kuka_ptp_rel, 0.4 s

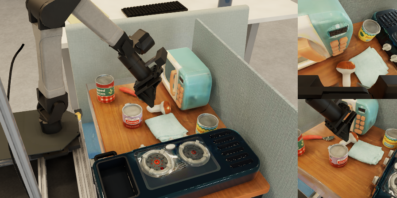R joints 21 97 47 -13 33 36, 334 49 45, 55 -38 -75, -43 -89 14, 45. Camera 52 -715 692, 26 74 -62, 95 -33 1

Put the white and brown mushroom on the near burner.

PTP_REL {A1 -1.76, A2 3.28, A3 0.14, A4 3.06, A5 -0.59, A6 -1.18}
GRIP(44.0)
